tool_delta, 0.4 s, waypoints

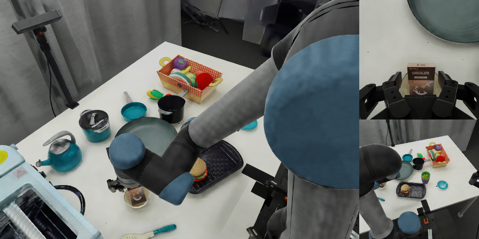R -146 690 399, -11 96 27, 93 0 38, 62. Camera 757, 0 71 71, 100 0 0

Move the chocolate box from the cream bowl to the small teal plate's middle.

R498503510499500500481
